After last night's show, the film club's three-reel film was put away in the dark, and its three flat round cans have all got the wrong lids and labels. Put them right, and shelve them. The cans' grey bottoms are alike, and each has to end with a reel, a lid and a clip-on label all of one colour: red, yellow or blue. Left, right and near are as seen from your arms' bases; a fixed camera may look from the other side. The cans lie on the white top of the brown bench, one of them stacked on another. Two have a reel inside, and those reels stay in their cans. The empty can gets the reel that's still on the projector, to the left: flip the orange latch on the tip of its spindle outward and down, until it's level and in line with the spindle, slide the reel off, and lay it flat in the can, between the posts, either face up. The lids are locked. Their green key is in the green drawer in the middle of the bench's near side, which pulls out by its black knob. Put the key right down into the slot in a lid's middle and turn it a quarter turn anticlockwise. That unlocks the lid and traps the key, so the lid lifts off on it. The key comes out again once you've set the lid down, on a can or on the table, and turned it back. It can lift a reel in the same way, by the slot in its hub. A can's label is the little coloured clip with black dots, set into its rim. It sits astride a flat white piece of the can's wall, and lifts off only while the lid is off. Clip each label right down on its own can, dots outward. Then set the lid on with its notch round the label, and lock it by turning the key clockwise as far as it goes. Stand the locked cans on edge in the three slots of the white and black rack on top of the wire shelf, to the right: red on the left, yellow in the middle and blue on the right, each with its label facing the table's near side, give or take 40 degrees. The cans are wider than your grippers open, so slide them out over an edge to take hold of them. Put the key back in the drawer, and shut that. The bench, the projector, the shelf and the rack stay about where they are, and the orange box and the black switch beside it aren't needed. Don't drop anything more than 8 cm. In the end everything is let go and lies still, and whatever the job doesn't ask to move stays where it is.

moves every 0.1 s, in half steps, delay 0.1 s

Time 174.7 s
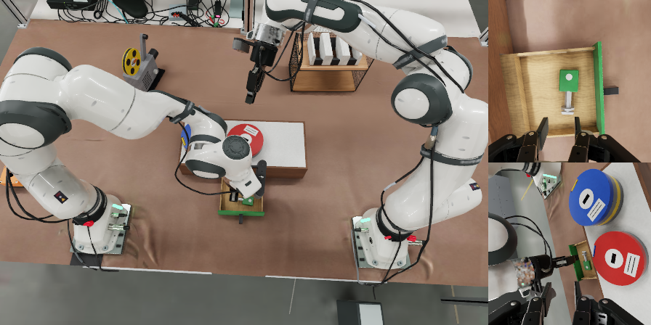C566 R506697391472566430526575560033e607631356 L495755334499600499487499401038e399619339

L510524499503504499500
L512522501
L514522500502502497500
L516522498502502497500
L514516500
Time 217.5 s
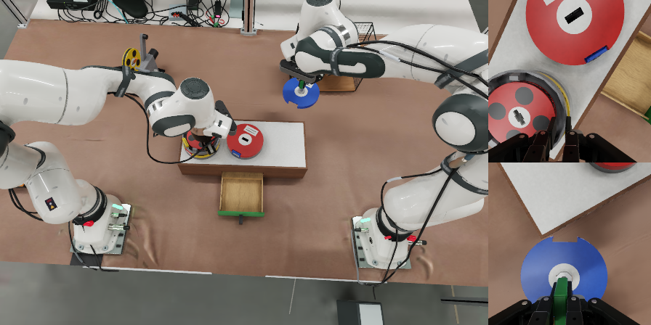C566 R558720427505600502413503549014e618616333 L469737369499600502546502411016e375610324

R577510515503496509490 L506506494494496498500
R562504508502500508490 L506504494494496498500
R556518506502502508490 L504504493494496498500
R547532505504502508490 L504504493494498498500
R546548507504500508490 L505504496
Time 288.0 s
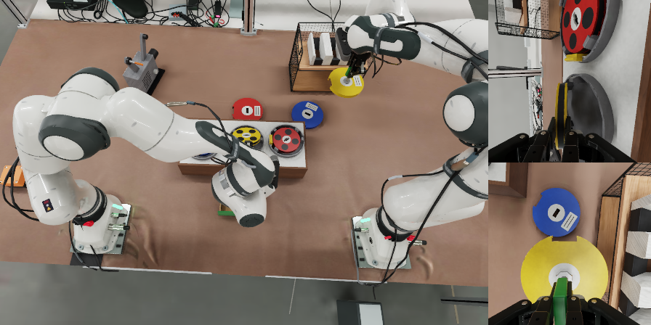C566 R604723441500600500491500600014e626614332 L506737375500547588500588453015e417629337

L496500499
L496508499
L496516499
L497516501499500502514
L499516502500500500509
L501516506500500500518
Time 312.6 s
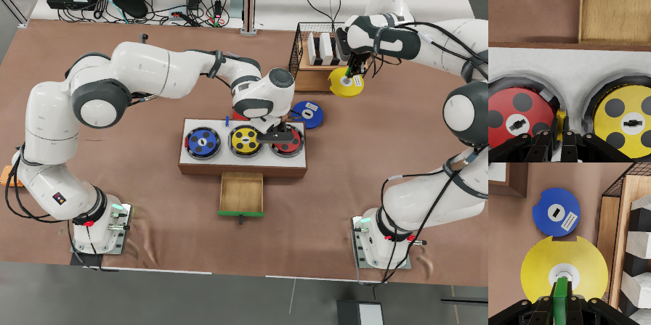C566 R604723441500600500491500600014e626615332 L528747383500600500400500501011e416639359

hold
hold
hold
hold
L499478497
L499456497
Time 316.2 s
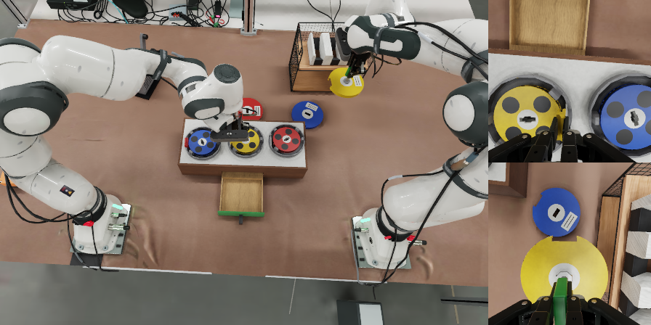C566 R604723441500600500491500600014e626615332 L490742382499600499400499496011e392617344

L487504501
L492498502
L496494499
L496494499
L496494499
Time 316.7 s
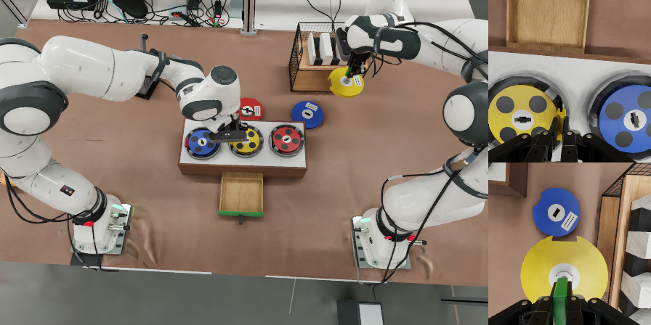C566 R604723441500600500491500600014e626615332 L489744382500600500400500495011e391617344

L496494499
L497494498
L498496499
hold
hold
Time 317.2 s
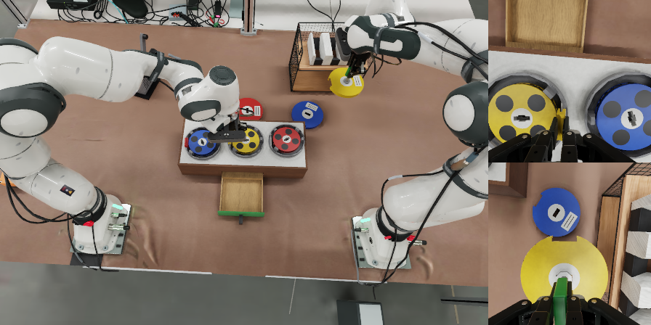C566 R604723441500600500491500600014e626615332 L489743382500600501400500496011e391617343

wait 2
L501504503497502501490
L500508507497504501490
L501508506
L502508504
L504508501
L506508499
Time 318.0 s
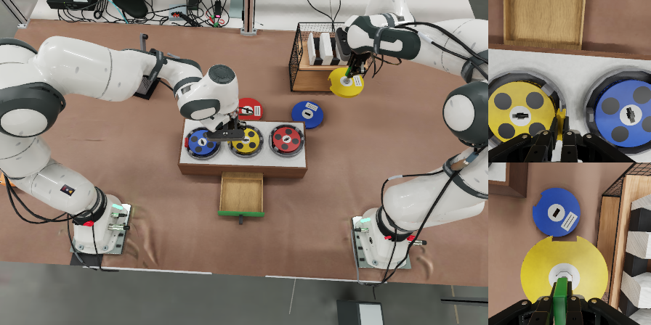C566 R604723441500600500491500600014e626615332 L488743383500600501400500497011e390617343

L506508499
L506508499
L506508499
L506508499
L504506501
L506502502
L506500502
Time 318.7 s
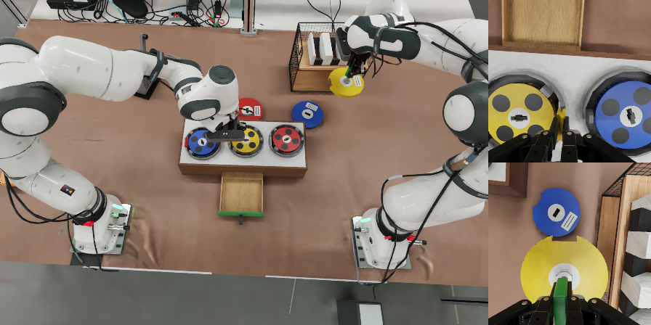C566 R604723441500600500491500600014e626615332 L488744383499600500400499497011e391617344

L506500502
L506500502
L506502502
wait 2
L499496502
L499494502
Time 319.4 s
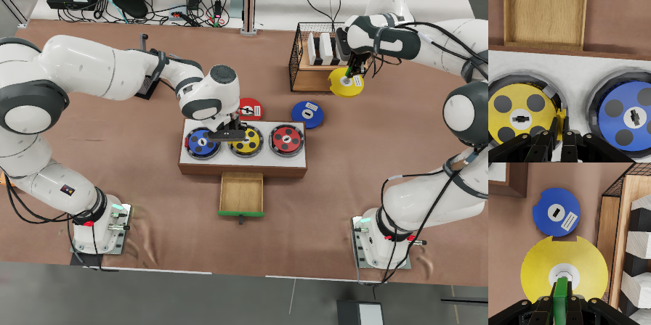C566 R604723441500600500491500600014e626615332 L489745383500600499400500497011e391617345

L497496501
L496496499
L496496499
L496496499
L496496499
L496496499
L496496499
L497504501503502499490
L497510501
L497510501
L497516501
L497522501
L496526502
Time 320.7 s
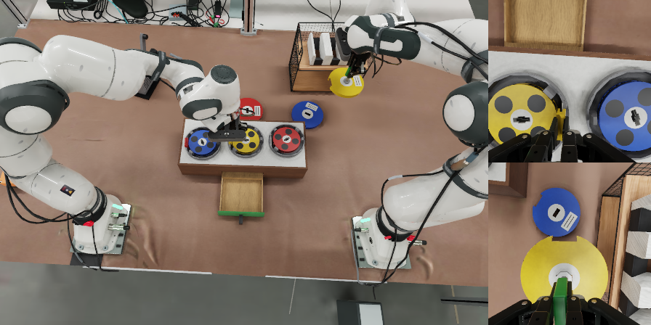C566 R604723441500600500491500600014e626615332 L489745383500600499400500498011e392617345

L498530503
L501532503
L502530504
L502528504
L502526504
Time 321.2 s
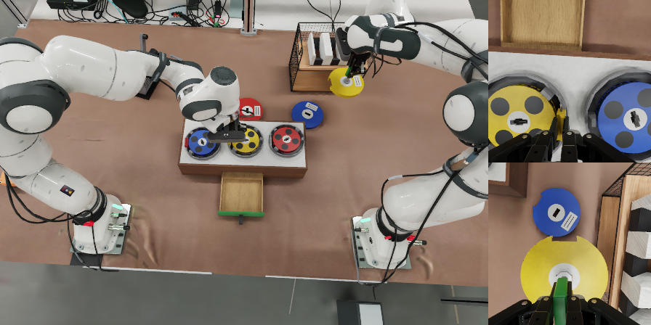C566 R605723441500600500491500600014e626615332 L488746383499600499400499498011e392618345

L503524502
L503522502
L503518502
L503514502
L502514501
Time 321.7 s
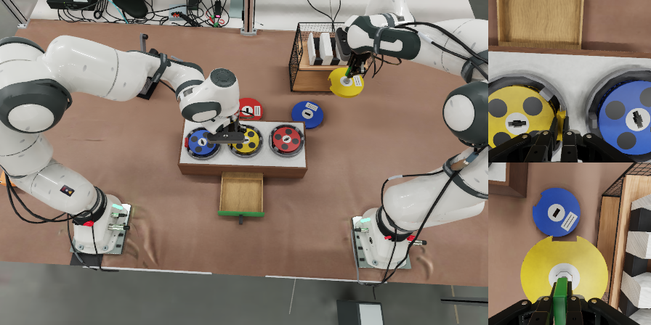C566 R605723441500600500491500600014e626615332 L488747383499600500400499499011e392618346

L502514501
L502514501
R478500486 L502508501
R458500470 L500502500
R436500455498502499490 L500502500501498498516
R422500441 L500502500501498498516
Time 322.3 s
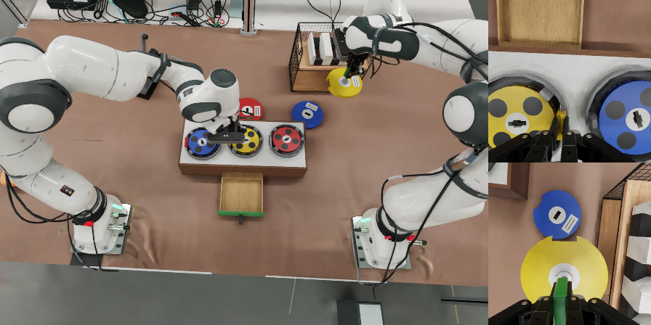C566 R602723440500600500490500600014e626614331 L488747383499600500400499499011e392618346

R417500433 L500502500501498498516
R442498447 L499502502500498500506
R444498446501506498490
R444500446501506498490
R433500441
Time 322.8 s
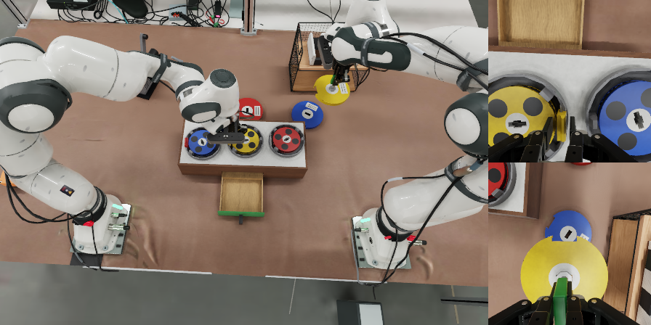C566 R588722431501600499491501600014e623613327 L488747383500600500400500499026e392618346

R444502451
R441500449 L497486501
R439500447502506501490 L497472501
R429500444502506501490 L498458499
R443500452 L499456497
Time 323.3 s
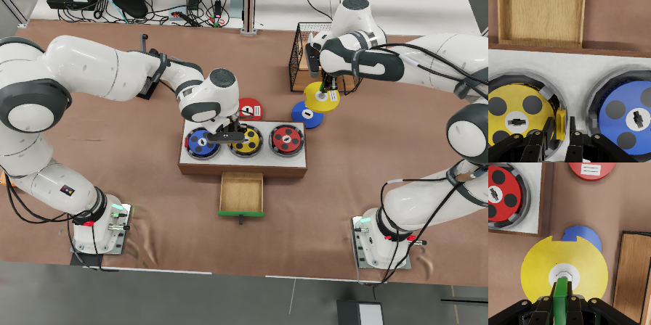C566 R576722423503600499492501600014e622612323 L488747383500600500400500498026e392618346

R439500450 L493436500
R435500450 L483418503
R427500444501506503490 L476404503
R438500452501506503490 L478414500
R437500451501506503490 L460430509497500501500
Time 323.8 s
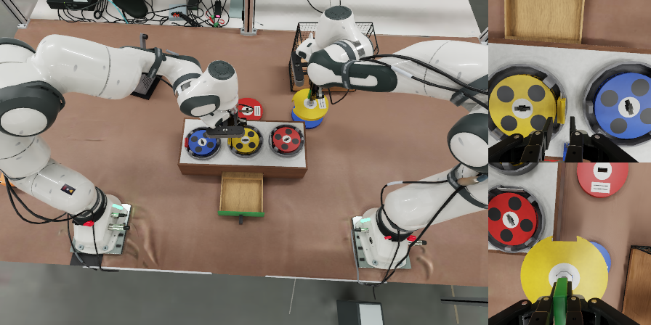C566 R564722414504600500493501600014e620612320 L487740386500600502400500497026e390616343

R434500447 L445448518
R426500441 L429460527
R441500451 L435470519
R437498451 L431470521496500499500
R435498450501506503490 L429466520
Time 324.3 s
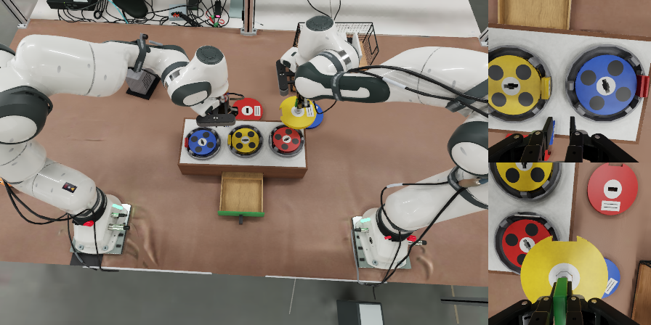C566 R552722405504600500494500600014e619612319 L479735393499600502400499495026e385614338

R424498445501506503490 L423464526497500498500
R436498455 L436464517
R432496455 L433464518498500499500
R428496457499504502490 L431464517
R418496453499506502490 L425462522497500498500
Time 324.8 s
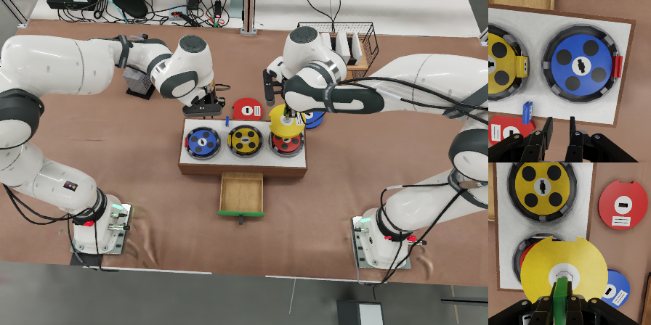C566 R541722396504600501495499600014e617612317 L468733401499600502400499493026e382612334

R431500464 L438464514
R429504462 L437464516
R424506462 L436464517495500497500
R415508458 L431464521
R429508470 L443466513
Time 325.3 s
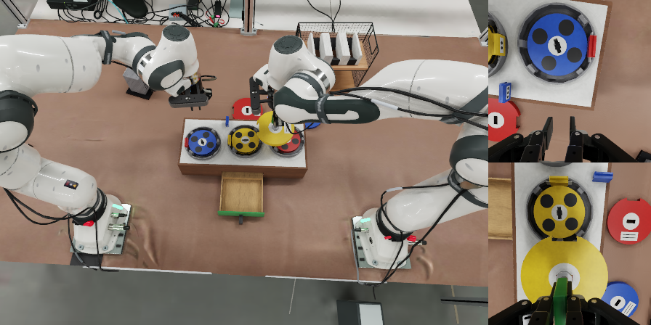C566 R529721387503600502497499600014e616612317 L456731409498600502400499491026e379612331

R451510484 L441464516495500497500
R473510501 L438464517
R484508509 L435462519
R488508511 L448466509496502495500
R489506509 L456466505496502495500
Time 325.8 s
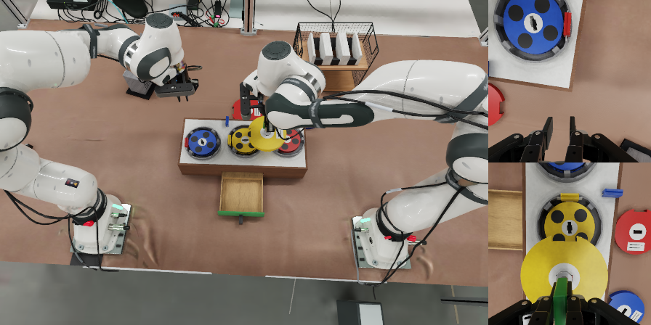C566 R523721383503600501497499600014e614613319 L444729418497600502401498488026e377611330

R490506508 L465468498496502495500
R492506504 L468468498496502495500
R494504501 L472470496496502495500
L476470493496504495500
L479470491496504495500
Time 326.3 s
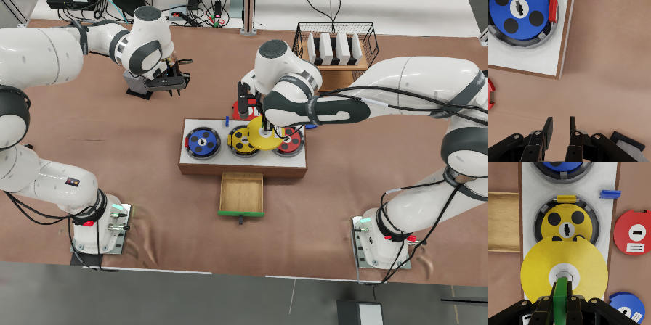C566 R522722384504600500497500600014e612614322 L437728423497600502401498486026e376611330

R501496498 L482472488496504495500
R503496499 L483472489496504495500
R504498501 L483472489496504495500
R504498501 L484472487496504495500
R504498501 L491472484496504495500
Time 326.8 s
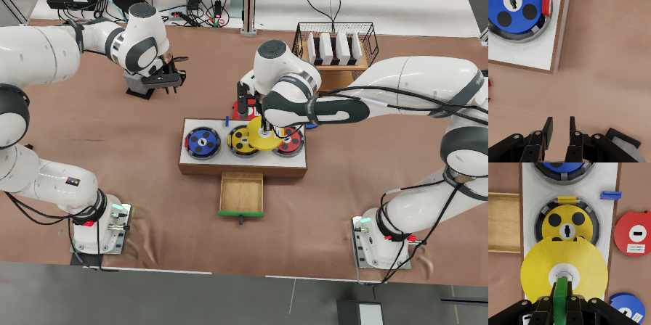C566 R521722384504600500497500600014e612614322 L433727425497600502401498486026e375611330

R503498499 L495472482496504495500
R504498498 L499472480496506495500
R504498498 L500472478496506495500
R504498498 L500472478496506495500
R504498498 L501474481496504495500
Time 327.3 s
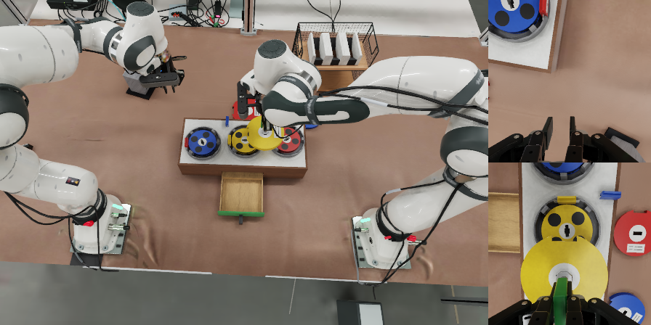C566 R521722384504600500497500600014e612614322 L432726425498600502401498486026e375611329

R504498498 L502482487
R504498498 L501494491
R504498498 L501504496
R504500498 L501508498
L504506501
